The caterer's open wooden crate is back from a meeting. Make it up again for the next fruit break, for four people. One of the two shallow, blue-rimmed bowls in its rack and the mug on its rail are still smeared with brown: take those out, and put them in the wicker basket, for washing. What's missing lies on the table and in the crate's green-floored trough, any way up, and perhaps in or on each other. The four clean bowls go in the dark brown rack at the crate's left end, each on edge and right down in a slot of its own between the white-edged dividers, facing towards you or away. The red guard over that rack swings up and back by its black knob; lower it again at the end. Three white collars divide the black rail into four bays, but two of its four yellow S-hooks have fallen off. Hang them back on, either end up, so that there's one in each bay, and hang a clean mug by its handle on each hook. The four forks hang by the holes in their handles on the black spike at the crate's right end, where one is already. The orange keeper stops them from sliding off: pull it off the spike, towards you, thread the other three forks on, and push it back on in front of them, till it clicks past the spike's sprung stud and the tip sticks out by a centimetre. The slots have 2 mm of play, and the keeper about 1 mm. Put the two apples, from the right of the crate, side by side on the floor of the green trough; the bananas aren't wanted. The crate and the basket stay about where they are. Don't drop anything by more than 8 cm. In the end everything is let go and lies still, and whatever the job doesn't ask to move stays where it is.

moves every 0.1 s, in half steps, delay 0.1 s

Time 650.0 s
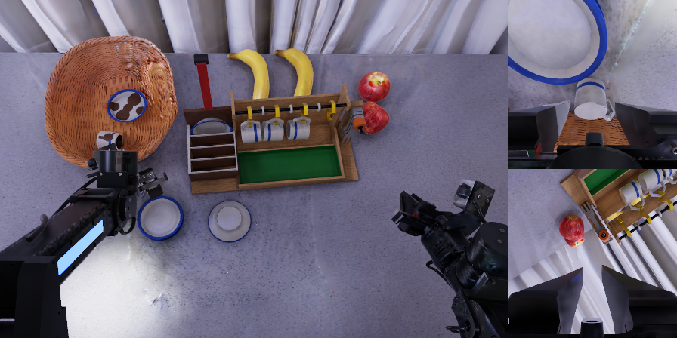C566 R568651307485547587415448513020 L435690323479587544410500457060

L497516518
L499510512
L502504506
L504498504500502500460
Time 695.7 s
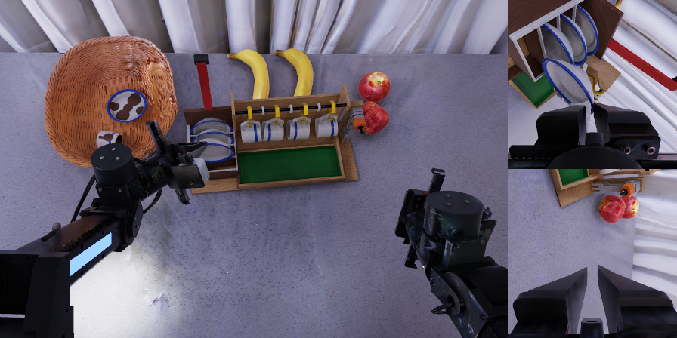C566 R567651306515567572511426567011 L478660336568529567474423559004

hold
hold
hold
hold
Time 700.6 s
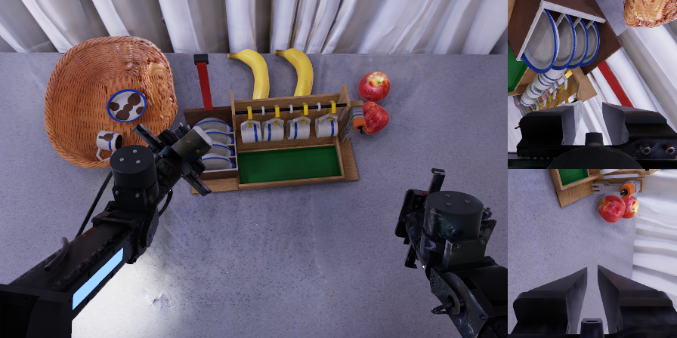C566 R567651306515567572511426567011 L476654341534539586424457549029

L502438548485438459506
L502436548491438457510
L500438548495438456507
L498450548499440460508
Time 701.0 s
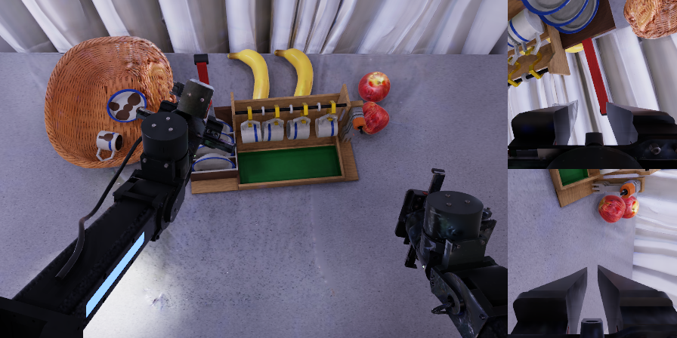C566 R567651306515567572511426567011 L478641351511538592403482519040

L496458546501446462505
L492478546502462474500
L491494545501474484500
L490504527500486494500
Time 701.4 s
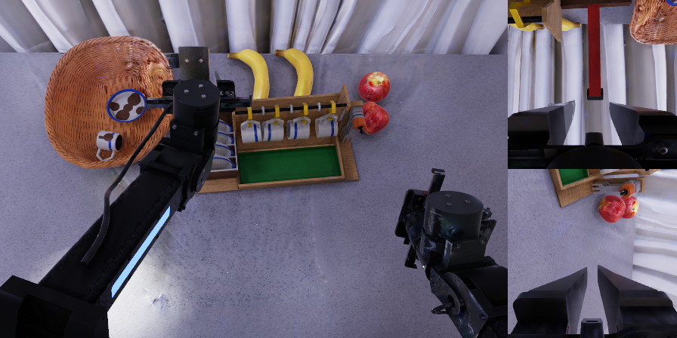C566 R567651306515567572511426567011 L478635361494536593400500494045

L491504509500494500500
L494496502
L494494502
L494494502
L494494502
L496494502
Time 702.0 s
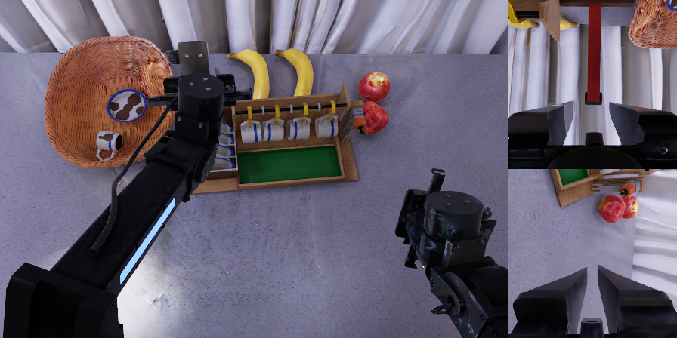C566 R567651306515567572511426567011 L478636362492537593400500492045

L496494502
L498496502
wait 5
L499506516
L498510532
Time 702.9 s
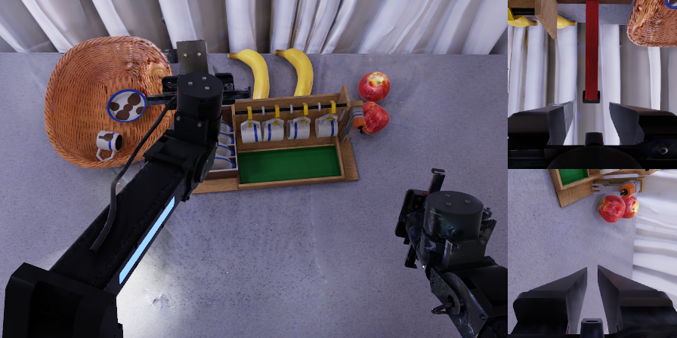C566 R567651306515567572511426567011 L477635363492535593400500491045

L497518534
L498522528
L500518522
L500518520
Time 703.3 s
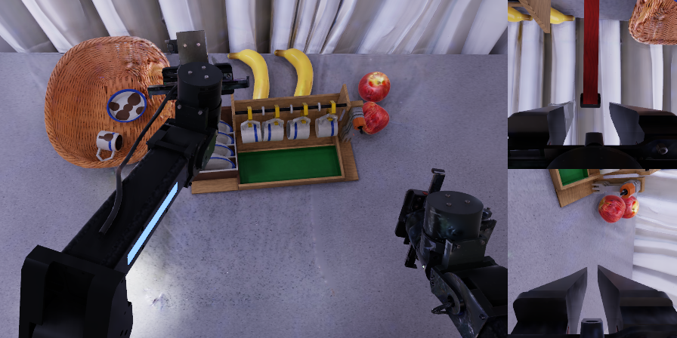C566 R567651306515567572511426567011 L477637369491535593400500490045

L501516512
L502514504
L502510500496502500460
L502508500498500500460
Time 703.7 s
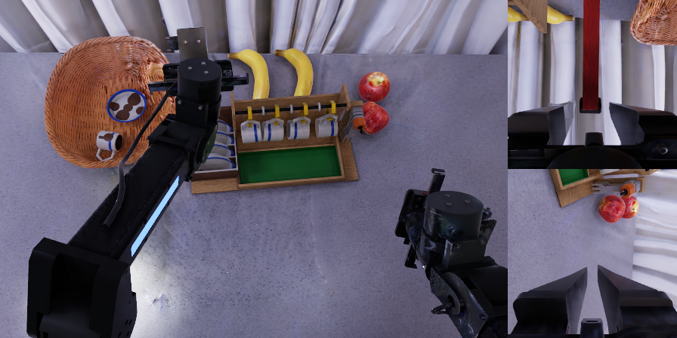C566 R567651306515567572511426567011 L476638371491535593400500491032

L502508500498500500469
L498508500498498500476
L498508500498498500476
L498508500498498500476
L498506498
L498506498
L498506498
L498506498
L498506498
L498506498
L498504500
L498504500
L498504500
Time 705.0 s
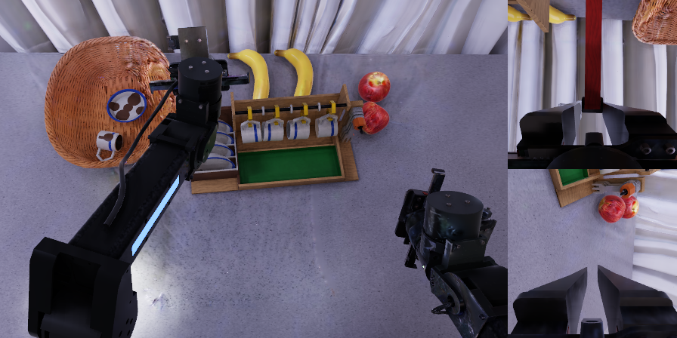C566 R567651306515567572511426567011 L477638371492535593400500491026

L498504500
L498504500
L498504500
L498504500
hold
L498504500
hold
L502502478490500499490
L503500458482500499490
L505506434472500498490
L506510422470500498490
L506520418468502498490
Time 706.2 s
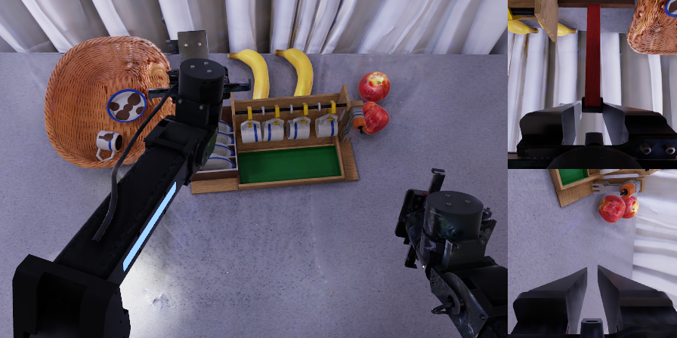C566 R567651306515567572511426567011 L478638361492547588400500491026

L508528420466502497490
L508538424466502497490
L508546424466502497490
L507552430466502497490
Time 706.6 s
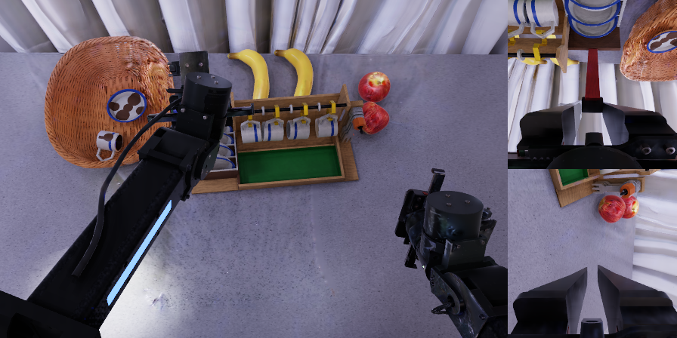C566 R567651306515567572511426567011 L479643346493565576400500490026

L507556436466502495490
L506562446468502496490
L505562456470502496490
L502554470476502496490
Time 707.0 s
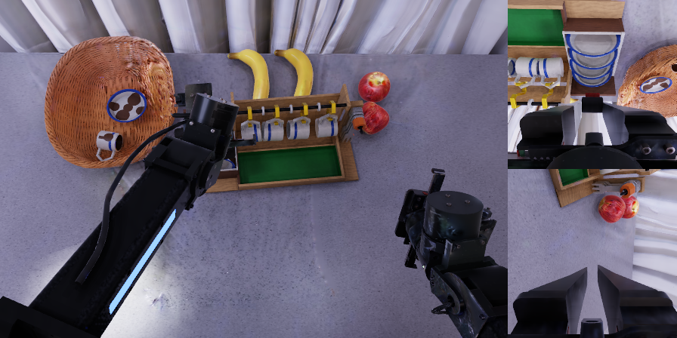C566 R567651306515567572511426567011 L480658334494582557400500490026

L502548478478502496490
L501536484482502497490
L503526488486502497490
L503518492488502497490
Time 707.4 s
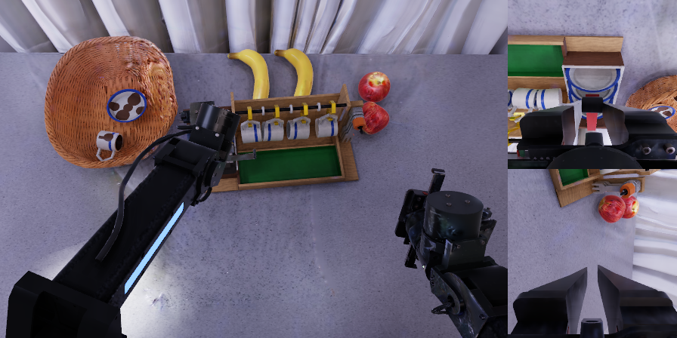C566 R567651306515567572511426567011 L480667331495588547400500490026

L503520492486502497490
L503510492490502497490
L502500494
L502500494
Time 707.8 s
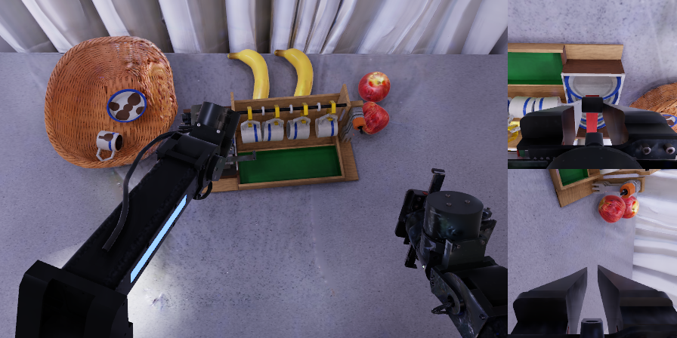C566 R567651306515567572511426567011 L481669331495590543400499490026

L502500494
L502500494
L502500494
L502500494
L502500494
L502500494
L502500496
L502500496
L500502496
L500502496
R501508512499490492500 L502500496498502498522
R504514524495478486500 L500500496498502500522
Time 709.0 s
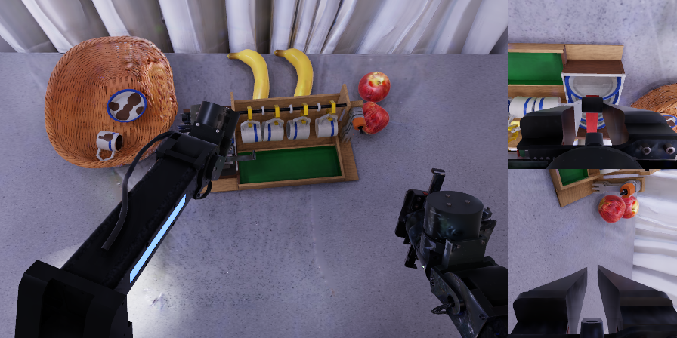C566 R568652307516568572509426567011 L481669330496591542400500490028

R507524545492460475512 L500500498500502500518
R507526561492448467512 L510484527514500499500
R507530569495436462516 L511464517514500499500
R509532571497430460510 L508446499510500501500
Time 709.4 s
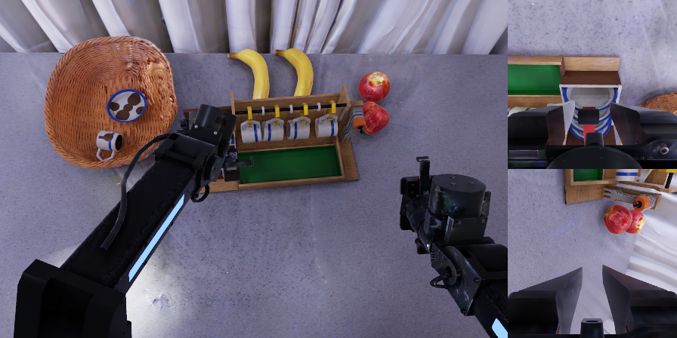C566 R570659315508571570477433571026 L480671327496592538400499491046

R508532573501428460514 L499430482508500499500
R506532573505426460509 L488428471506498498500
R506530575509426459514 L453450458502492498500
R508530575513424459510 L424472450500486498500
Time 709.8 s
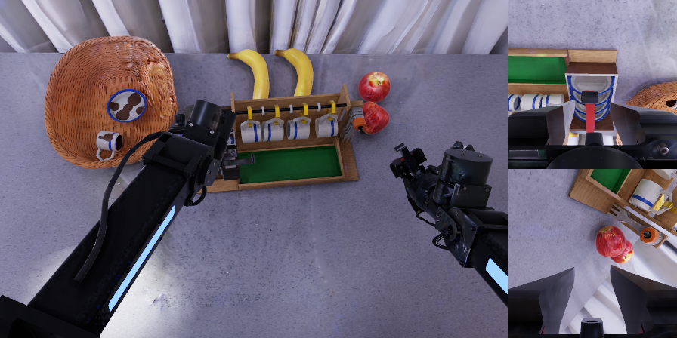C566 R573666328494571570435444552043 L478659322497591541401501490046

R508532573517424459514 L390480439500478496500
R509532571521424461509 L379476435502474494500
R506532573525424462514 L375472432505470492500
R506532573529424460510 L375474432504468494500
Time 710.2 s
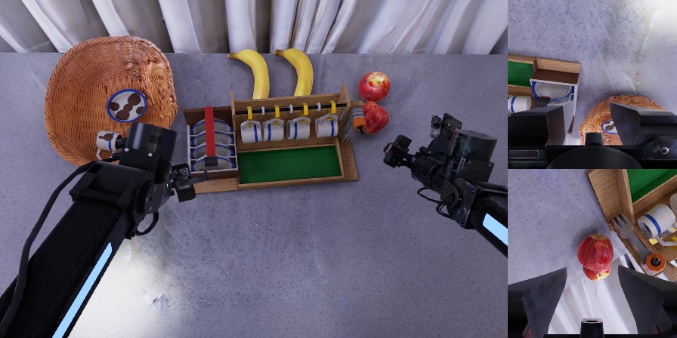C566 R576674341478568570409460511060 L455655308492592538404503473046

R507534571533424460514 L379476433504466494500
R507534569535424461510 L381478435504466494500
R503534568537430465513 L408482449504472496500
R497536564536434469508 L433486463504478496500
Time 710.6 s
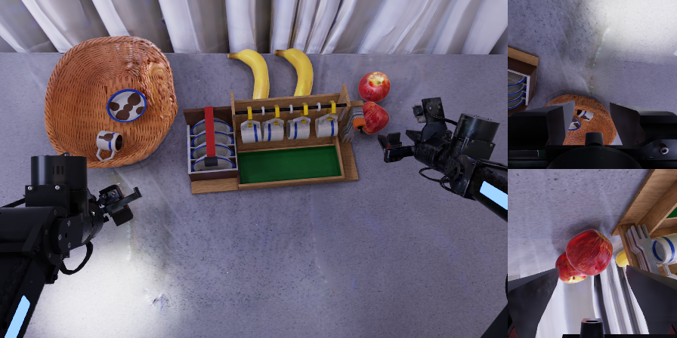C566 R579681356463561570408485464078 L432652295486592537413506451046

R486536551528454480506 L469490484504490498500
R479534541517470489500 L488494495
R480518525508484497500 L502494504
R483506511504490500500 L502494504
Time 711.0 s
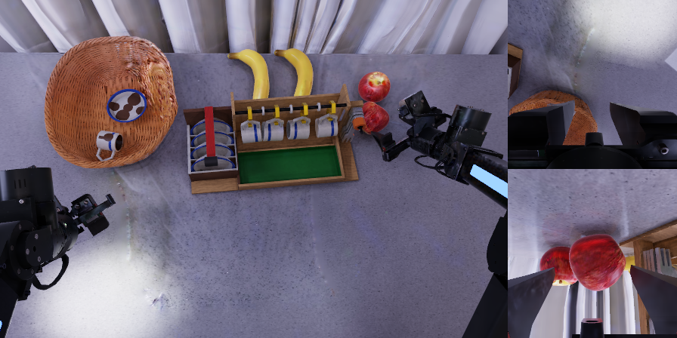C566 R578687364455558568416500445083 L428651292485592536416507447046

R490500501502496502500 L500494506
R492502499 L500494506
R492504497 L500494506
R492504499 L500496504
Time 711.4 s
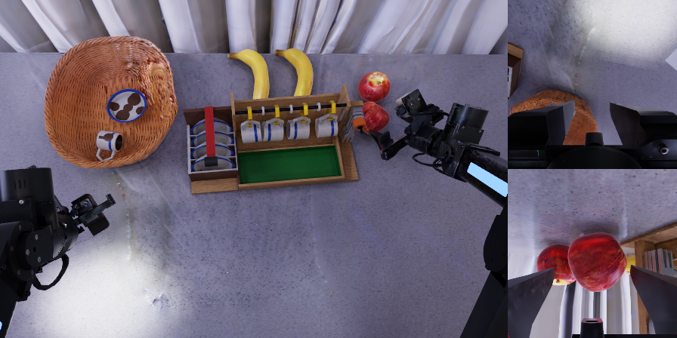C566 R578686364455557568417501445083 L428651293485592537416508447046

R492502499
R494502500
hold
hold
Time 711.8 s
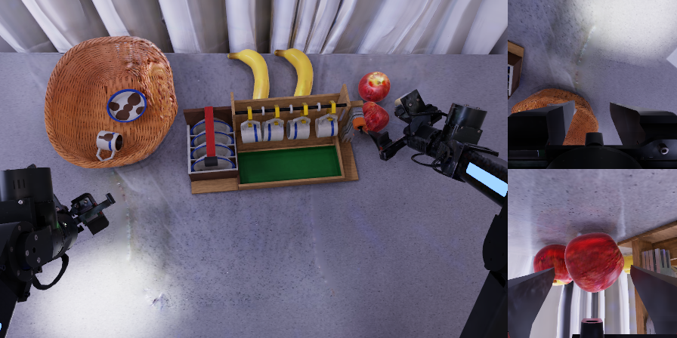C566 R577686364454557568417500444083 L428651293485591538415508447046

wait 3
R491510511
R484518525
R482520527
R486516523
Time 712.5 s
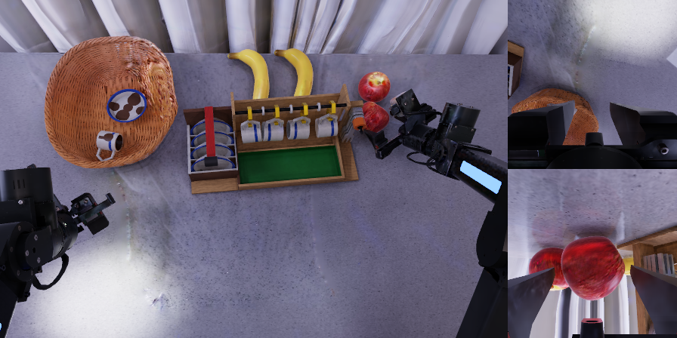C566 R573689367452557567418499443083 L428651293485591538415508447046

R494512522
R494514520
R497508514
R502504506
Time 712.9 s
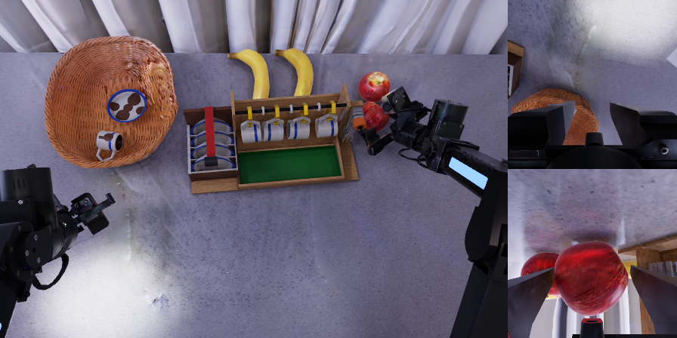C566 R571692370452557567418499443083 L428651293485591538415508447046

R506500504500502498460
R508500505500502498460
R506500502500502500460
R506500502500502500460
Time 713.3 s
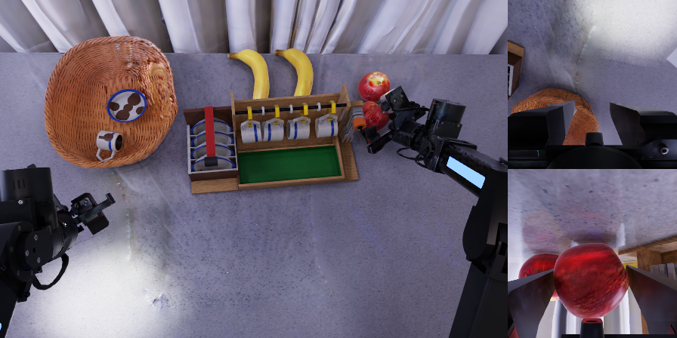C566 R571692370452556567418499443073 L428651293485591538415508447046

R506500502500502500460
R504500502
hold
hold
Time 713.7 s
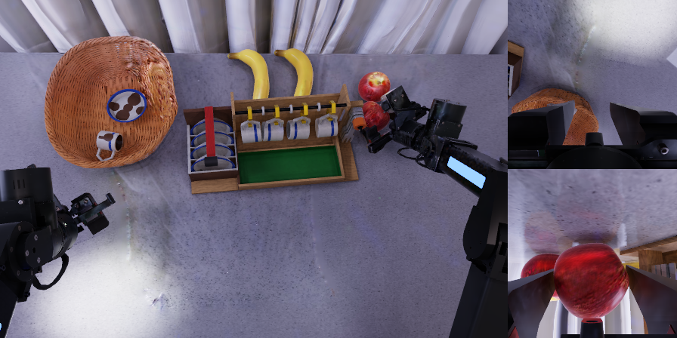C566 R572692371453556568418499443072 L428651293485591538415508447046

hold
R504476496
R507452490
R504434476498498500490
R496426470498496500490
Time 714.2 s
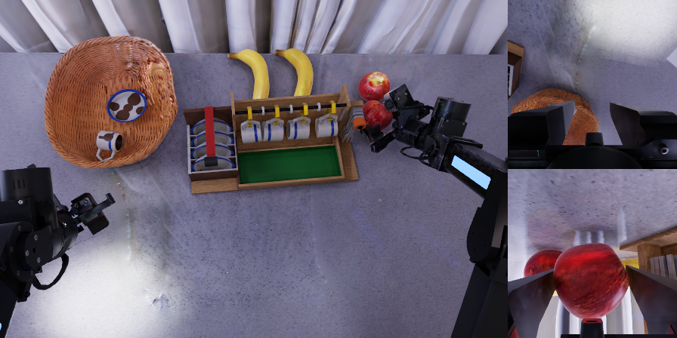C566 R573686369454557568417498444072 L428651293485591538415508447046

R487458437492490503490
R481486408487488507490
R471502387485486509490
R461502383487486509490
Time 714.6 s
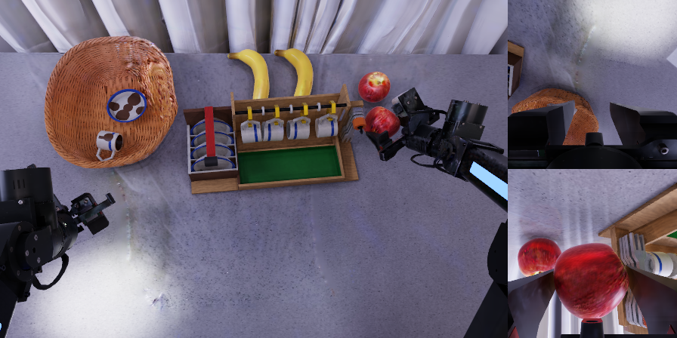C566 R571682354450561561419492442072 L428651293485591538415508447046

R434494391489486507490
R415494399492486503490
R395490428496488498490
R387490453501492492490
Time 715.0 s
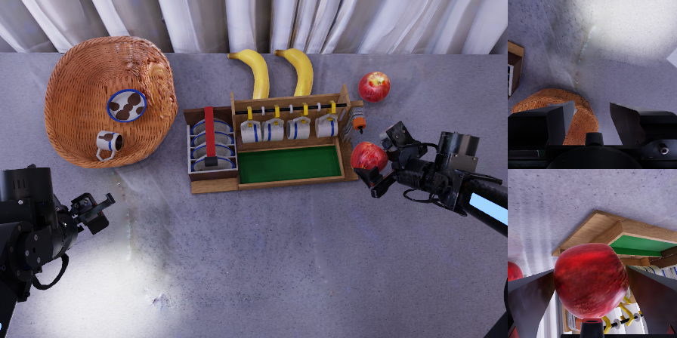C566 R557683334444565551424485436072 L428651293485591538415508447046

R385488485507498490490
R385486505511504491490
R386484523516510495490
R389482534520514500490
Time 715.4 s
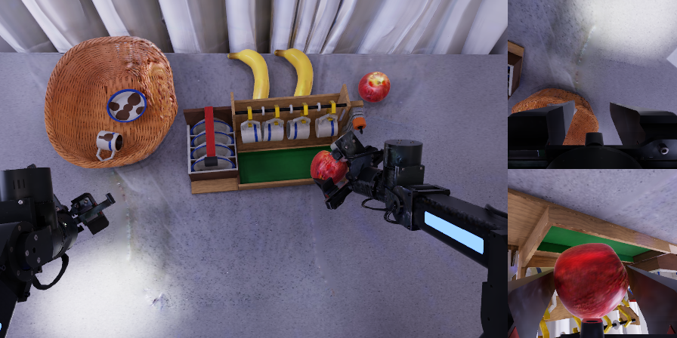C566 R535682333448566554424494435072 L428651293485591538415508447046

R401492539522516504490
R413502535520516506490
R444518528515512507490
R466532519512508507490
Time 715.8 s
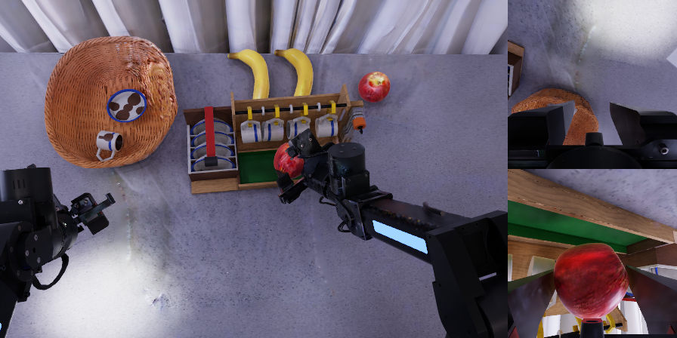C566 R518684338451559564420499441072 L428651293485591538415508447046

R489534513508506503490
R493524508506502502490
R496504506
R496494504
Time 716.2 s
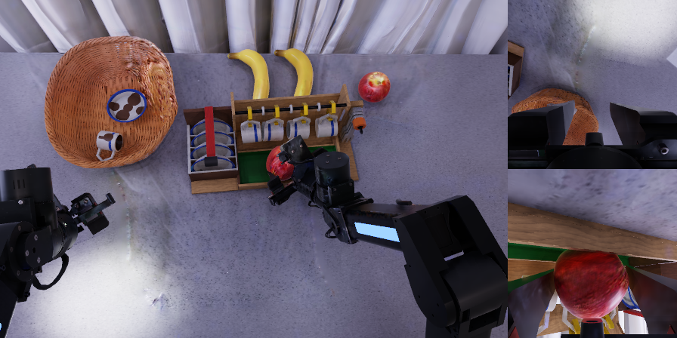C566 R517691340453557567418499443072 L428651293485591538415508447046

R498494502
R498494502
R496494502
R496494502
R498494500
R498496500
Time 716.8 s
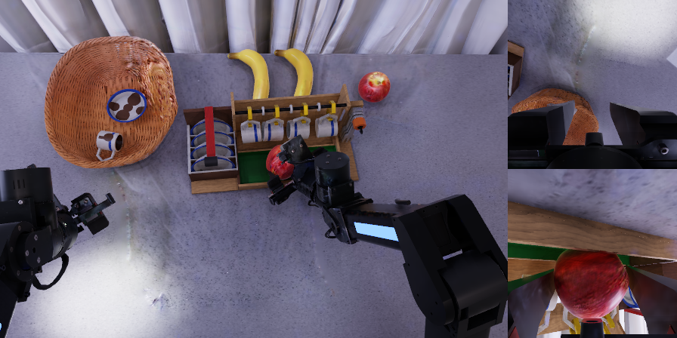C566 R517690340452556567418499443072 L428651293485591538415508447046

R498496500
hold
hold
R500498500500500500514
R500498500500500500512
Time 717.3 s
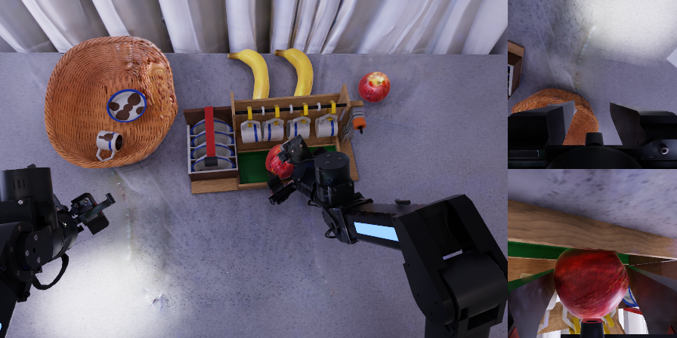C566 R517690340452556567418499442073 L428651293485591538415508447046

R500498500500500500510
hold
R509490485
R520478469
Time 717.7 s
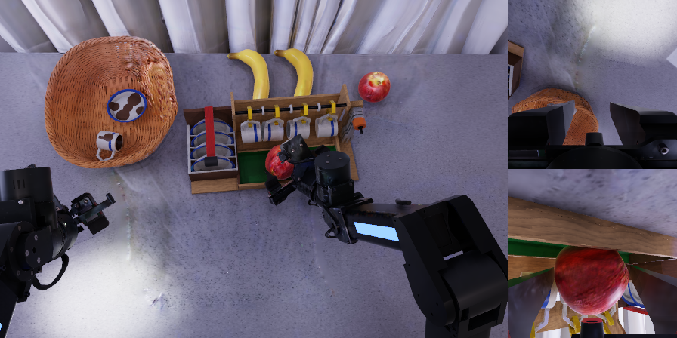C566 R517689339452556567418499442083 L428651293485591538415508447046

R533466456
R544460451498502498500
R559470468495502492500
R571482485491504487500
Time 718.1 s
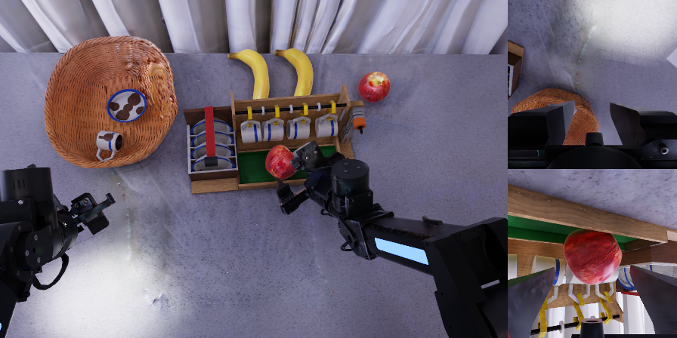C566 R524680332453556568418499443083 L428651293485591538415508447046

R598496501481508483500
R616500511478508478500
R627500518476508478500
R627500518473508480500
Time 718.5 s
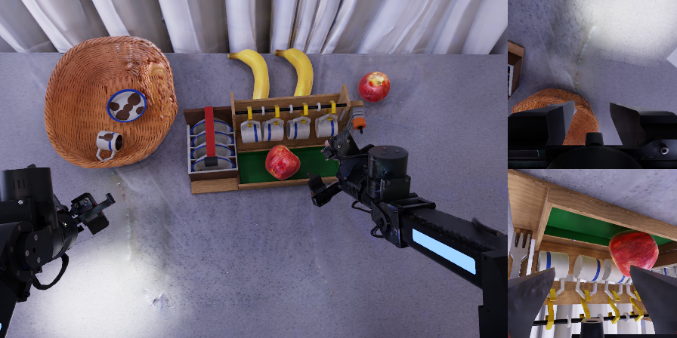C566 R545678336464567565414503449083 L428651293485591538415508447046

R625500524473506486500
R622502529475506490500
R617512543478504496500
R612512557484504501500
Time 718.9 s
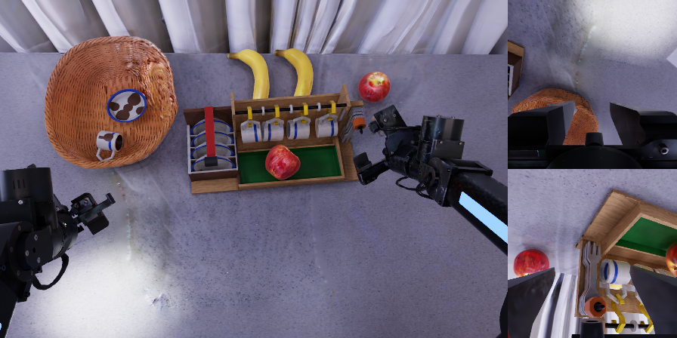C566 R570676344473577558411503455083 L428651293485591538415508447046

R588516577496502506500
R567520591505502508500
R528526606517502513500
R505528613525502516500
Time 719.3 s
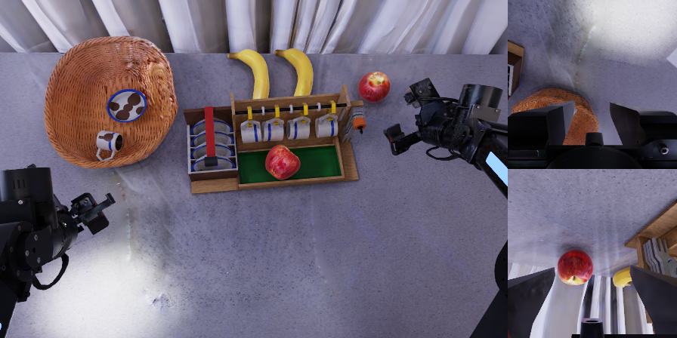C566 R585679362472573562409501458083 L428651293485591538415508447046

R485526611531500516500
R476526606531500516500
R471526584521500514500
R473528562511500509500
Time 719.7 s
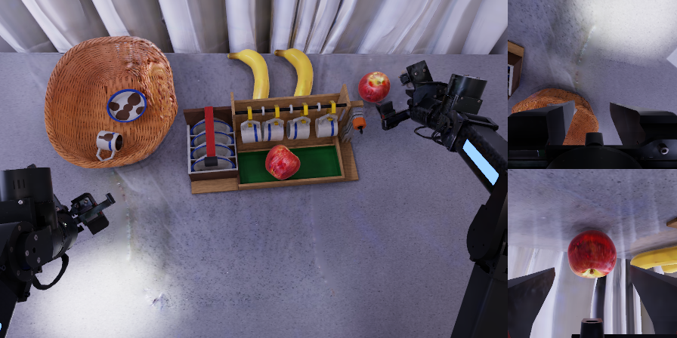C566 R582683382467558574409501459083 L428651293485591538415508447046

R486520531
R493514510
R500510500
R500510498
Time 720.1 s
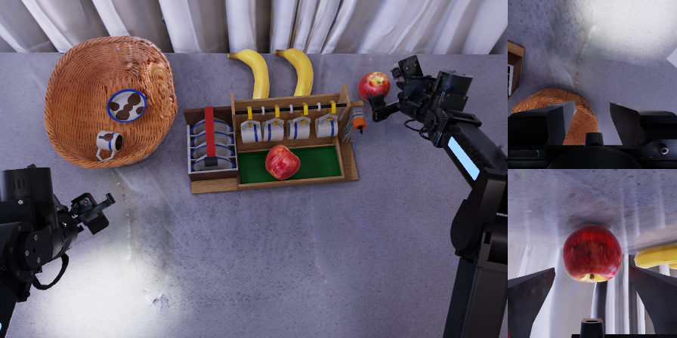C566 R580685386466556576409500459083 L428651293485591538415508447046

R500510498
R500510498
R500510498
R500508498
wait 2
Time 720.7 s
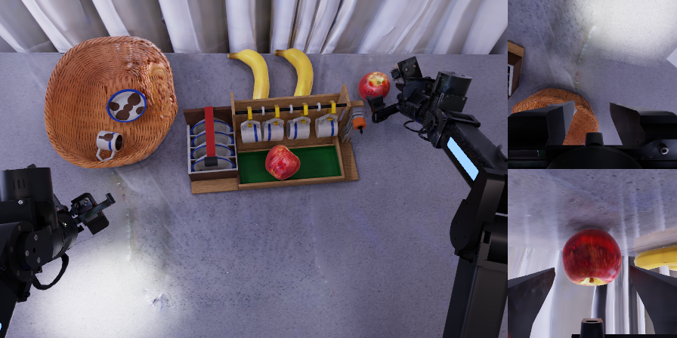C566 R580686386466556575409500459083 L428651293485591538415508447046

hold
R495510514
R488518527
R484524527
R482524521
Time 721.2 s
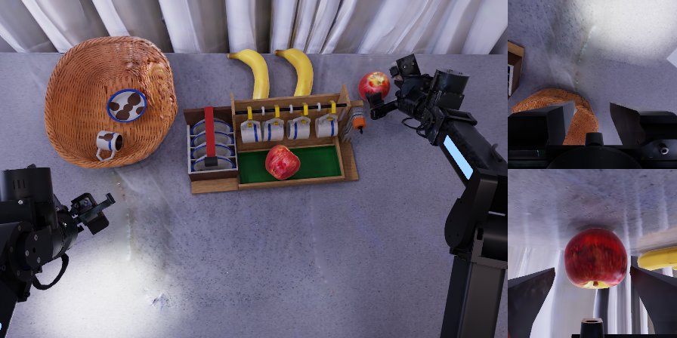C566 R578688390465555576409500458083 L428651293485591538415508447046

R489518517
R493516517
R497512510
R498508502
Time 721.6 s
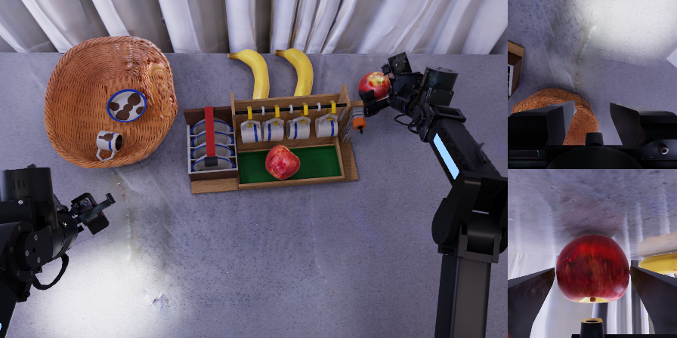C566 R577691393465556575409499458083 L428651293485591538415508447046

R500504500498500498460
R500502502498500498460
R500502500498500498460
R500502500500502498460
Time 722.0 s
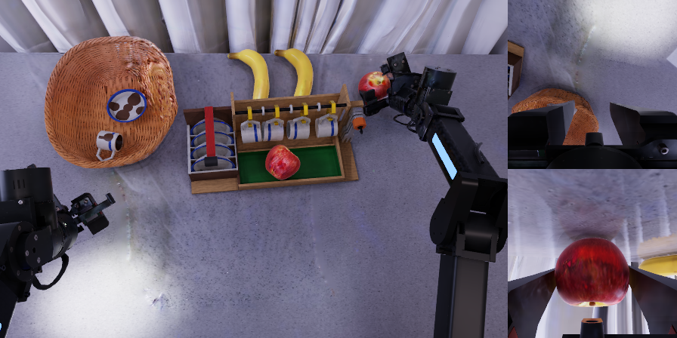C566 R577691393465556575409499458074 L428651293485591538415508447046

R500502500500502498460
hold
hold
hold
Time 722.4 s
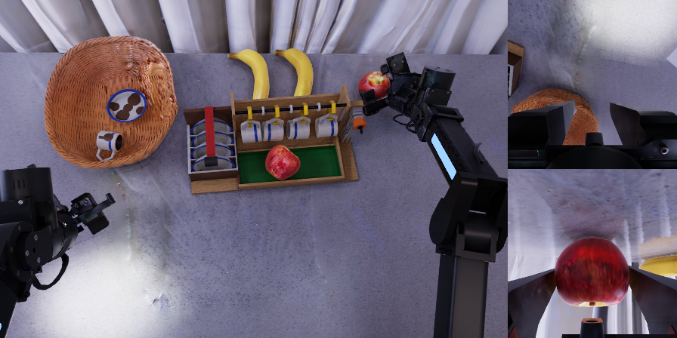C566 R576691394466556575409500459073 L428651293485591538415508447046

hold
hold
hold
hold
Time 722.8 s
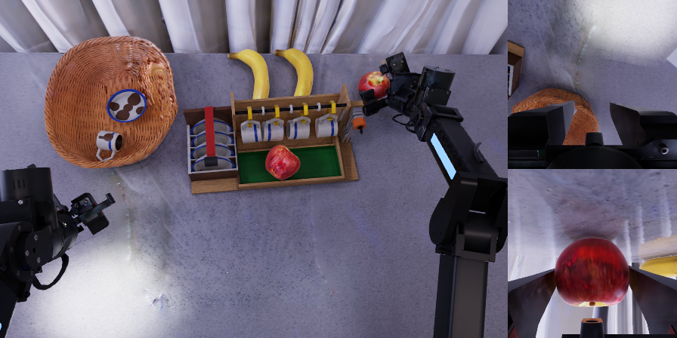C566 R576691394466556575409500459073 L428651293485591538415508447046

R500476498
R500450498
R499422484499500508490
R496400474503502514490
R494404449502504528490
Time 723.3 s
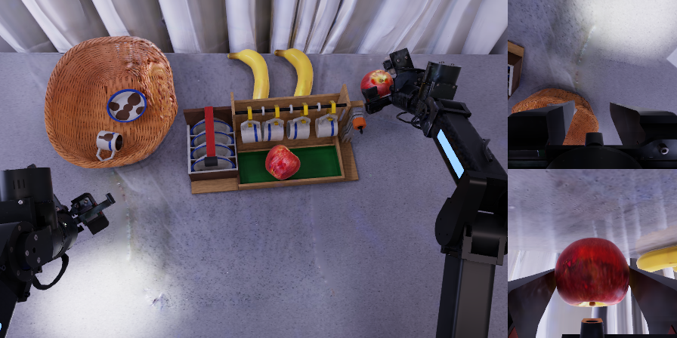C566 R576682389466559573408496461073 L428651293485591538415508447046

R495420431499506536490
R491428411496510546490
R488424401494512550490
R478414396492510552490
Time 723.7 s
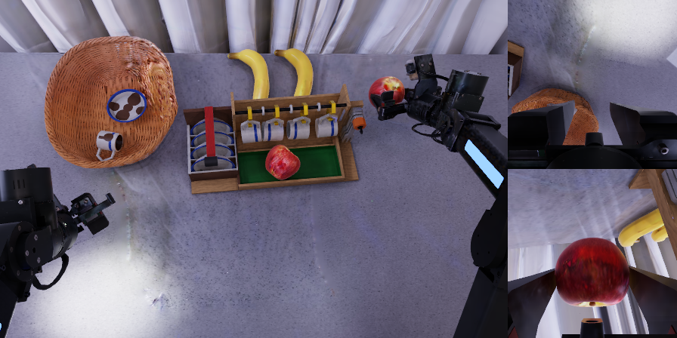C566 R575672371458555572409470470073 L428651293485591538415508447046

R472412396490510551490
R456424394484510549490
R444436393478510548490
R424456412475506536490
